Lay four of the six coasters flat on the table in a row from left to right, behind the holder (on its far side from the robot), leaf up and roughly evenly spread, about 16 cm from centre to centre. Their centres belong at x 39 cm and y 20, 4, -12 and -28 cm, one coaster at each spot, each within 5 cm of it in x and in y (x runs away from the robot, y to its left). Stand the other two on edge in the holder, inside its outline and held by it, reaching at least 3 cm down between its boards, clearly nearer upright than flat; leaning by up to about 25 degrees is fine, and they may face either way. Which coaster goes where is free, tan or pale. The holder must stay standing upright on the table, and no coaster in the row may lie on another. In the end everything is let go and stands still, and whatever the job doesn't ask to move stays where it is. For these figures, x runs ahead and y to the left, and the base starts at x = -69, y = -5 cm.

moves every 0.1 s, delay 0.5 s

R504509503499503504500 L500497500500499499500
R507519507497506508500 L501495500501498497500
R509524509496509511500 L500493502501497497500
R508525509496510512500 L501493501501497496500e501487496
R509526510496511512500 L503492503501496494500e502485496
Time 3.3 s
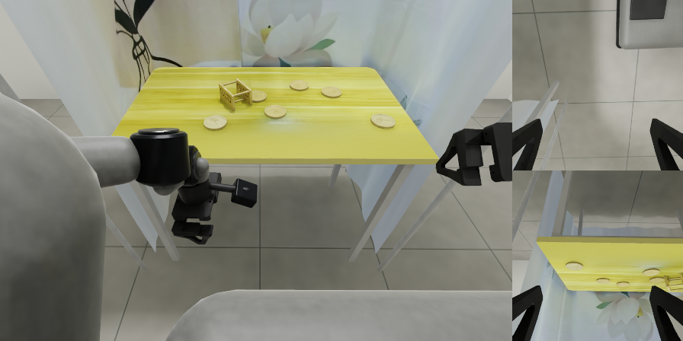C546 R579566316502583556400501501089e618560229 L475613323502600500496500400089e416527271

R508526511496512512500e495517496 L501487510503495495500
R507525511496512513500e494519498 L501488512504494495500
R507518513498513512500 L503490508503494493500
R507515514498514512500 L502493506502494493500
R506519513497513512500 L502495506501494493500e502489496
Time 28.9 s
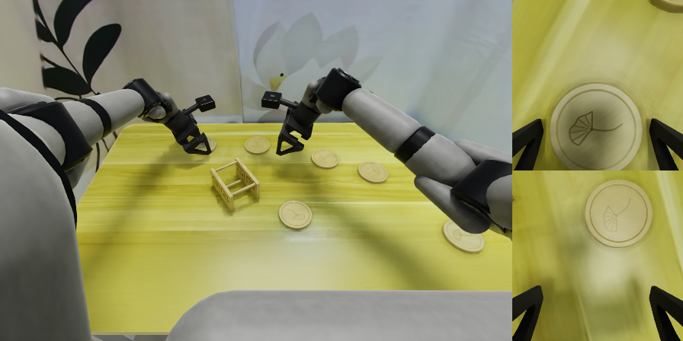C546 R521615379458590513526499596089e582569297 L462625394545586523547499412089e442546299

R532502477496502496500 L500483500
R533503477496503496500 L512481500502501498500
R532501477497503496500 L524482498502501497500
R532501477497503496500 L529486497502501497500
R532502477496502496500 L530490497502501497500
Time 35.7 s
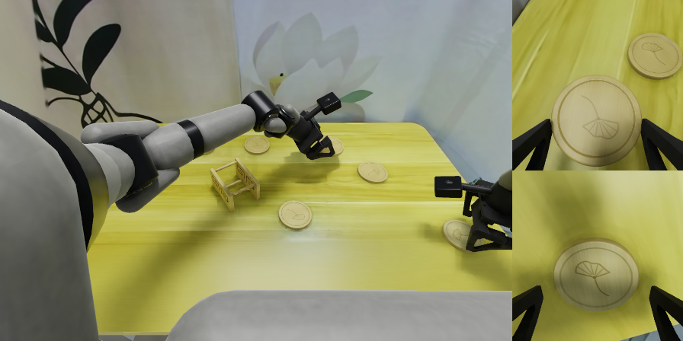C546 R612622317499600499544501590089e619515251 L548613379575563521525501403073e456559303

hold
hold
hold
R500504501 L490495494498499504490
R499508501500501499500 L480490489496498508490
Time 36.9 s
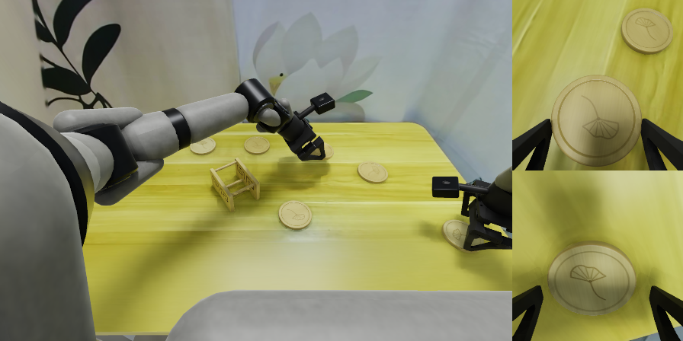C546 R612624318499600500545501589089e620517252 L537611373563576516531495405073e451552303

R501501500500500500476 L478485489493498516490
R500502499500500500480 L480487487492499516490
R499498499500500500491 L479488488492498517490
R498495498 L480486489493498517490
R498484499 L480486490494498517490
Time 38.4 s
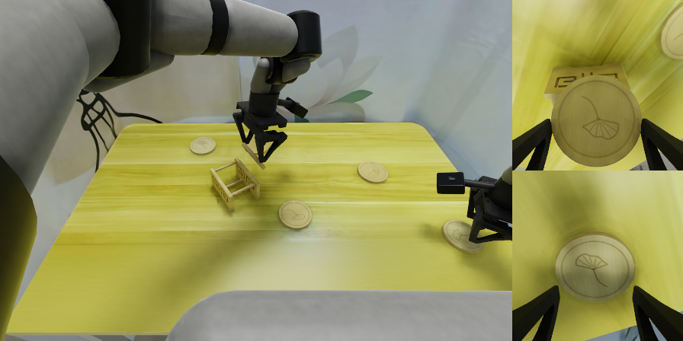C546 R612620316500600498546502589061e619514250 L497598354481597484551495414073e470516301

L485497493497500506490
L490497494498501505490e509493495
L497501498e509496497
L504505502
L502506504
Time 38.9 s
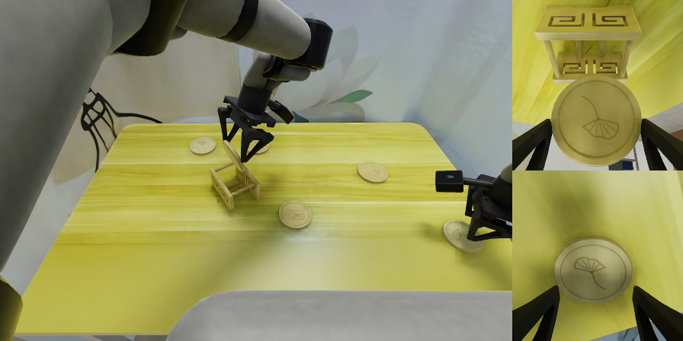C546 R612619318500600500545500589061e619515250 L486593348463589473555498417073e479509298

L502507502
L503506502
L503505503e508501499
L503505503e509500499
L503505502
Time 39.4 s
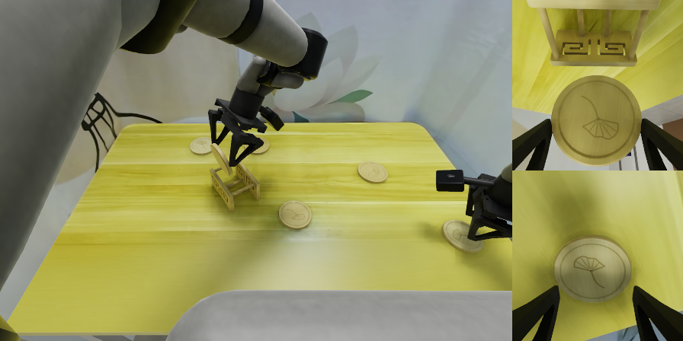C546 R612619318500600500545500589061e619515250 L483594346458586472555500416073e481508297

Re501503496 L503502503
Re501503496 L502500502
R499497504 L502500502
R499498503 L502500501
R499502497 L502500501
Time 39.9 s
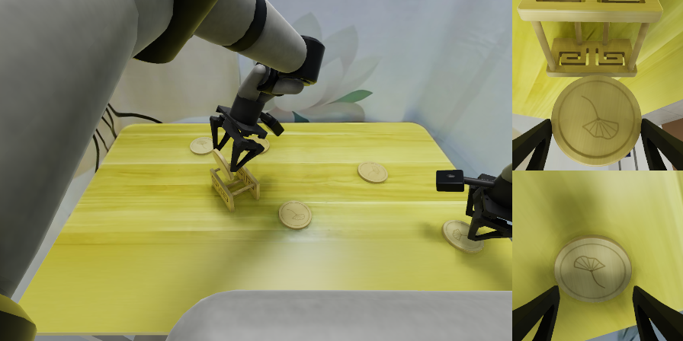C546 R612619318500600500545500589061e619515250 L483597346458586472555499417073e482510297

R499502497 L502500502
L502500501
hold
hold
hold
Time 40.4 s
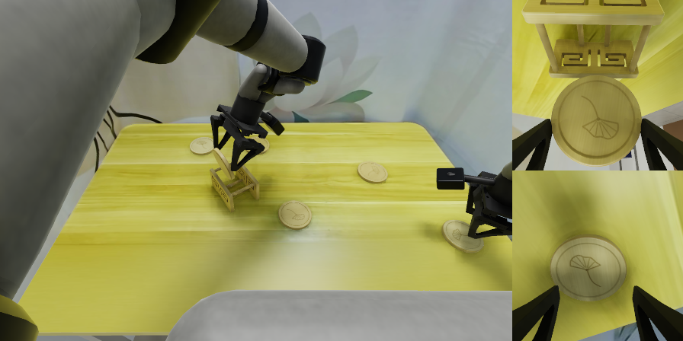C546 R612618319500600500545500589061e619515249 L483597346458587472555500416073e483510297

hold
R501500500500500500529 L500507501
R500501499500500500529 L499514502
R500510498500500500516 L498521500
R500518497 L499522500500501499490
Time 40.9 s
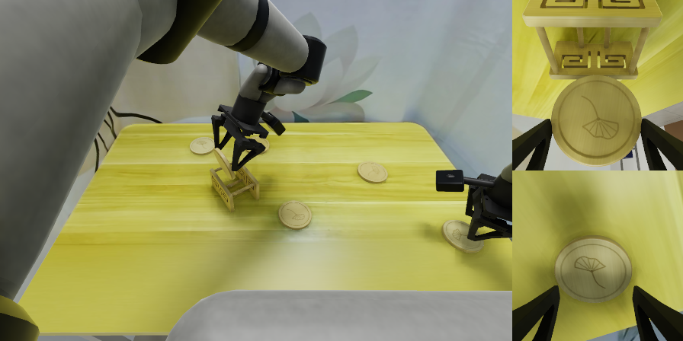C546 R612619318500600500545500589061e619516249 L484597347458587473554499416073e483510298

R500518498 L500521499
R499517496 L499519497e503511504
R500512499 L497515497e505507502
R501509499 L498510500
R501505499500500500493 L500507499
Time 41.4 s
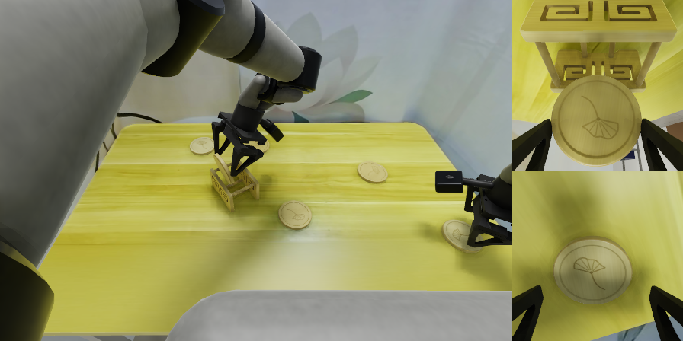C546 R612621319500600501545499589089e619517249 L483604348458587474552500415073e482514299

R501501500500500500493 L500506499
R501500500500500500476 L500503499500499500514
R501501500500500500480 L500500500500499500513
R500498499500500500487 L500499500500499501509e508498498
R500494498500500500487 Le508497498
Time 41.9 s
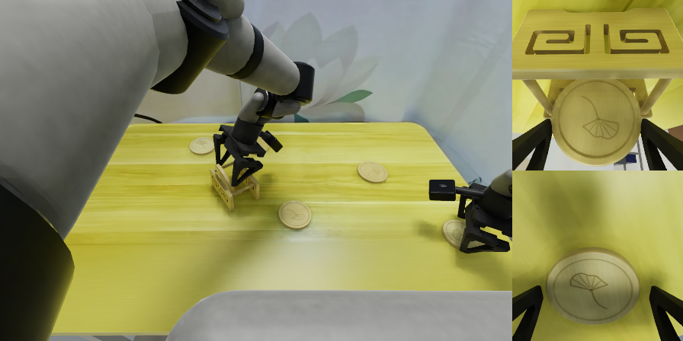C546 R612626318499600500545500589088e620520251 L483610347458587474553500415073e483518301

R499484499500500500487 L501490500500500500505
R498476498 L499481500500500500505
R497482500 L499478500
R499493501 L498484499
R497499500 L497487500
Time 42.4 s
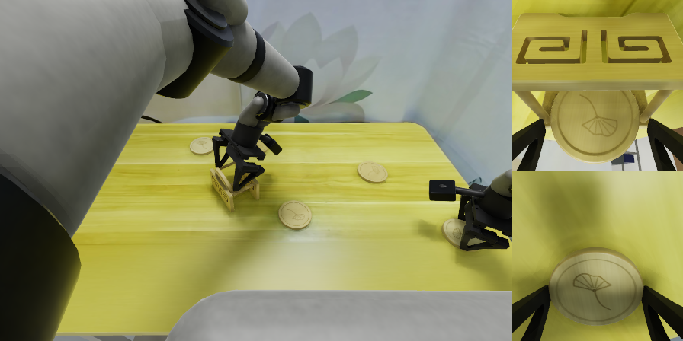C546 R612626318500600500545500589076e620520251 L483612346458587473554499416084e484518301

R497500499 L497489499
R496501499 L497491499
R496500499 L497492499
R497500500 L497493499
L497493500
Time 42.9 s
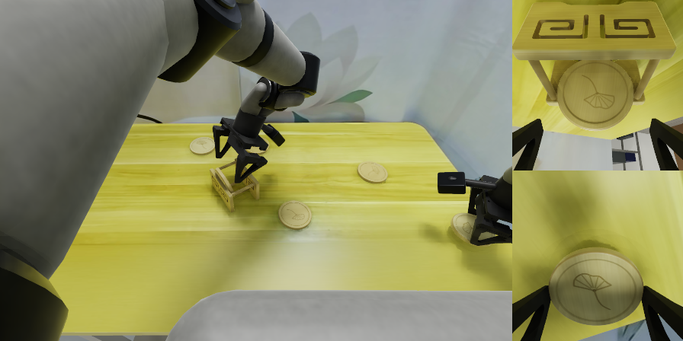C546 R613619317501600500545499589076e619515249 L484605347458587474553500415088e486514299

L496495500
L497497500
L497499499
L497499499
L497499499
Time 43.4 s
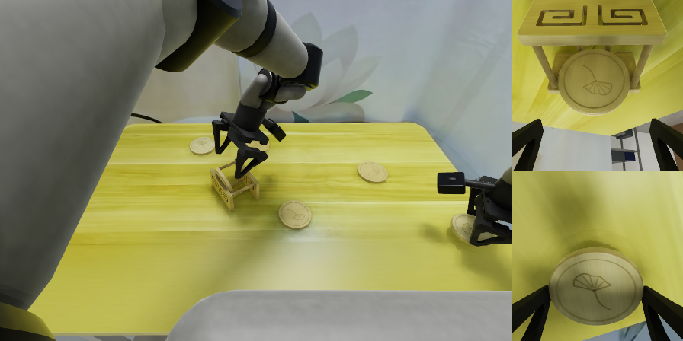C546 R613619317501600500545500589076e619515249 L484601347459587473553499415088e486511298

L497499500
L497499500
hold
hold
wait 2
R496497512 L507499497502500497500
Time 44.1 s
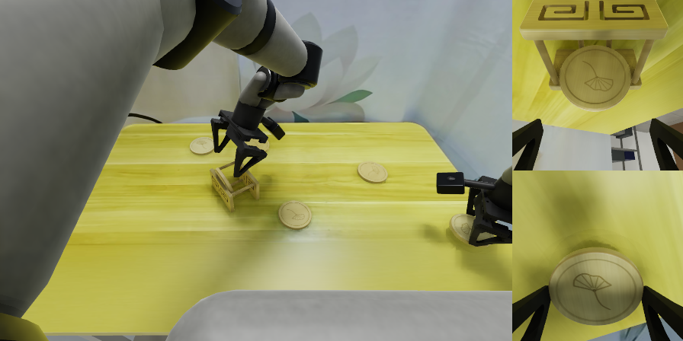C546 R612619317500600500545500589076e619516249 L484600347459587473553499415088e486510297

R492495523500499500490 L513499494504500494500
R489497532501497500490 L515500494505500492500
R490502531 L509500495505499493500
R488504531500498500490 L507500495504498494500
R487503532 L507501495504499494500e490492496
R488502532500498500490 L508502495505499493500e490491495
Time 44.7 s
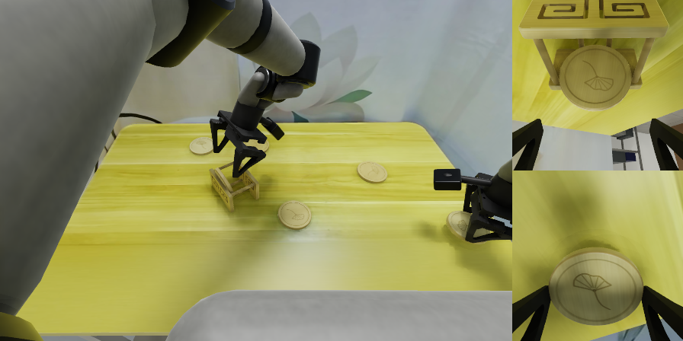C546 R609617322499600500544500590076e620520251 L486601346462589476552499415088e483509297

R488501534500498500490 L509500497506500492500
R492500524 L505499498504500495500
R491498526502498499490 L507499499503500495500
R491498531501498498490 L511501498504500492500
R486500535501497500490 L511501496505500491500
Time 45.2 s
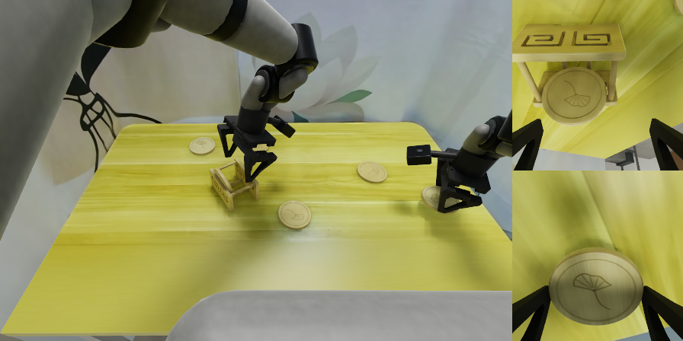C546 R603617338500600500539501592076e621536259 L491601343474595483553499415088e476506296

R489499523 L505500498504499495500
R491497524501498500490 L505499499504499495500
R492498530500497499490 L509500499505500493500
R486498537501496499490 L510500497505500492500
R488497525501497500490 L506499499503500495500
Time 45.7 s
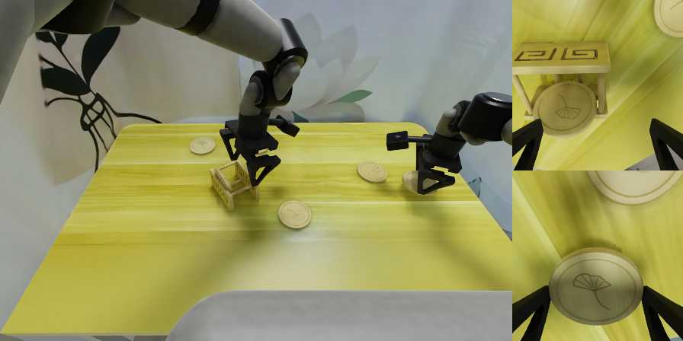C546 R598618351500600499537501593076e618548268 L494602342484598488552498415088e470504294

R489497524501497500490 L505499499503500495500
R492499529e480494524 L508500498505500492500
R488499535501497499490e474493529 L508501496506499491500
R488494526502497499490 L503500498504499495500
R489494527502497499490 L504500499503499495500
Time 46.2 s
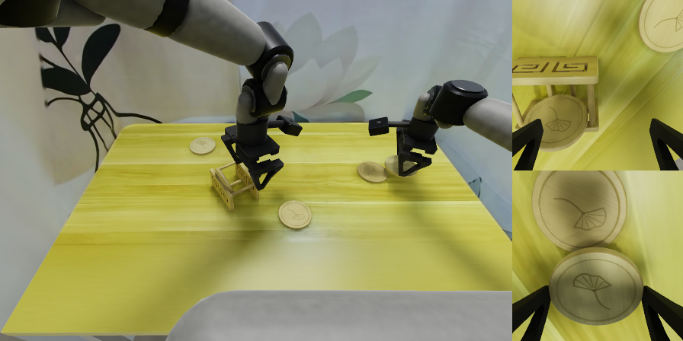C546 R591618365498600500532501595076e610554280 L497603340495600495552498415088e463502291

R492497532 L507501498504500493500
R488500535500498500490 L508503495505499492500
R487497523501497500490e475490519 L503502497503499496500
R488500520e474489517 L505502497504499494500
R492503526502498499490 L509502496506500490500
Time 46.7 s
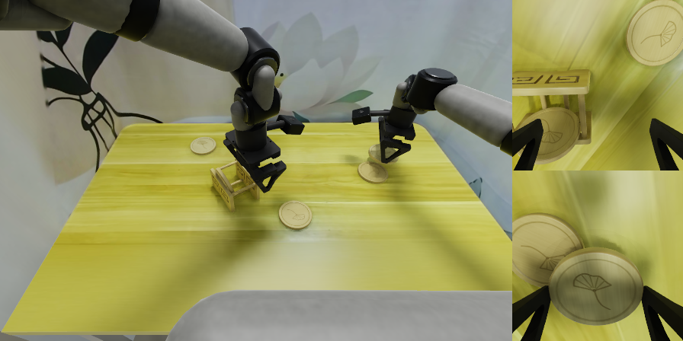C546 R587618377499600499528501596076e601553290 L500603340506600502551499414088e458502289

R495509519 L509504493507499488500
R491511510 L508504495507499488500
R497510505 L508504495507499488500
R503509502e490497504 L508504496507499489500
R506505500500500498515e495495503 L508505496507499489500
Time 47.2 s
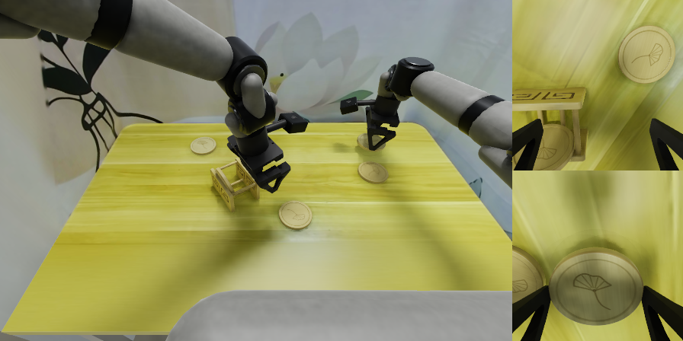C546 R583619389499600499526501597076e587552300 L505603339519598511551499414088e453502286

R505501500500501499515 L509505495508500488500
R501498502501500499512 L509506494507499488500
R500498502 L509506494507499489500
R501489499 L510506495507499489500
R502479497501500500500 L510508494507499488500
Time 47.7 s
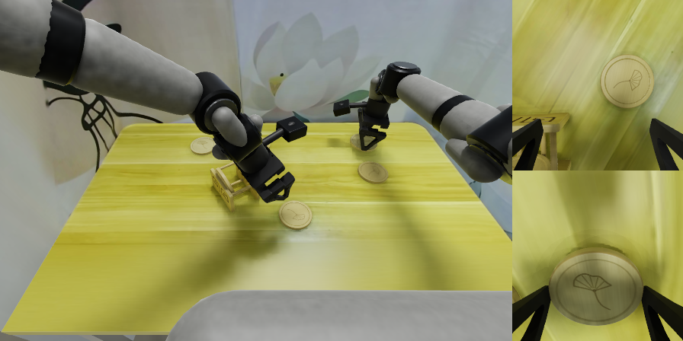C546 R581624393499600499525501597077e578551304 L510604336541589522550499414088e444504283

R504477486503504503500 L508509495506499489500
R509482473503508506500e549487473 L506511495505499491500
R514491470502507505500e543488473 L506508498504499493500
R516493470503509505500 L505510498504499493500
R509494467504510507500 L505511499505499493500e494523505
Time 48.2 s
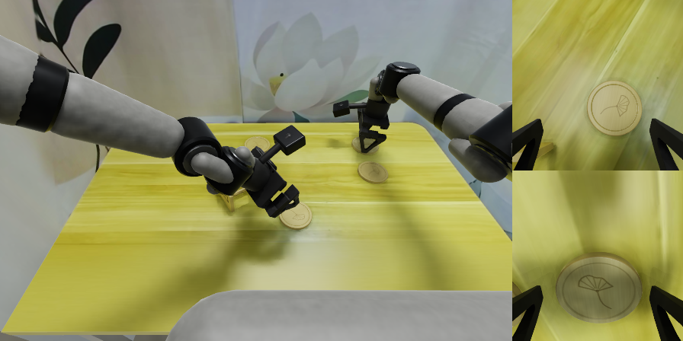C546 R578621392499600499523501597089e583550302 L516607334561572535549500413088e437512282

R506498467503508507500 L503513497503499495500
R510507469501508505500 L503512497501499496500
R510510474501507503500 L502508503503498497500
R506509479501505502500 L501508503503498497500
R505508483501504502500 L504508499
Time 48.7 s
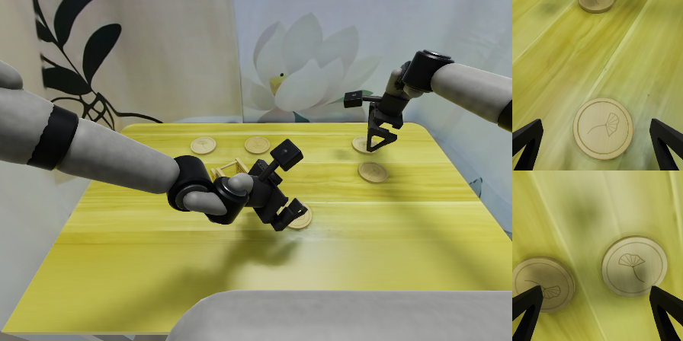C546 R577612381486599506534499594089e599545292 L520610331570560539548500412088e435519284

R506505488501503501500 L502505501
R507508494 L502505501e497510501
R505510499e501509498 L502506502e497511501
R504510500e500510499 L499507502
R502510499 L497507502
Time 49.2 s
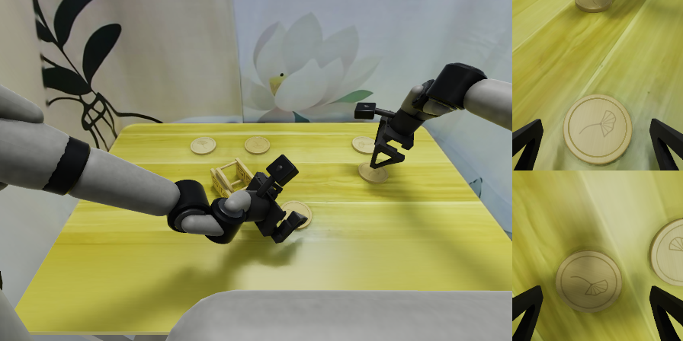C546 R577614367477597511542500591089e610545281 L521615330574554541549500413088e433527286

R501509498 L497506503
R502507500 L499506503
R504507500 L500505503
R503507501 L500505503
R504506501 L501502502
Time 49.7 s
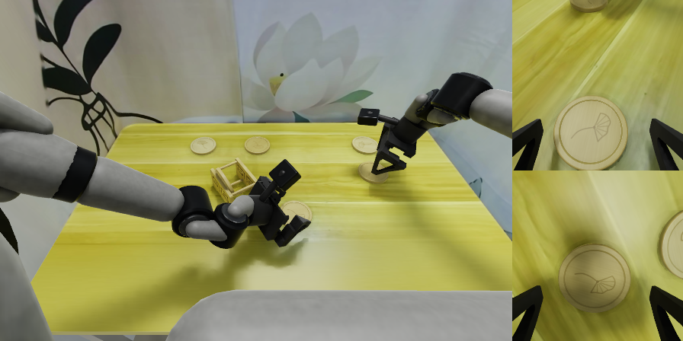C546 R578618365476596512544500590089e612547278 L522617329575552541548499412088e433531287

R504504501 L501501502
R506503501 L501500503
R506503501 L501500503
R506503501 L501500503
R505503501
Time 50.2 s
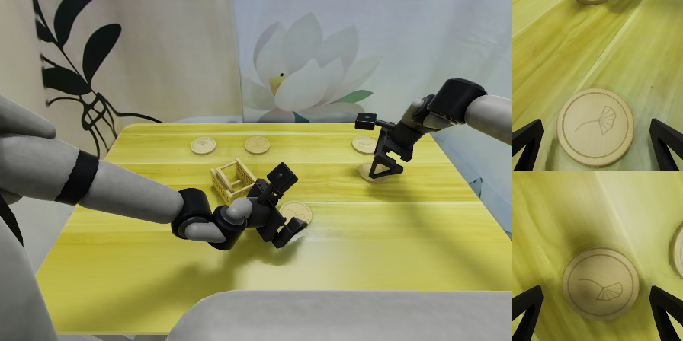C546 R577620364475596511544501590089e612549278 L521620330574553541549499413088e433532287

R504502501
R503501500
hold
hold
hold
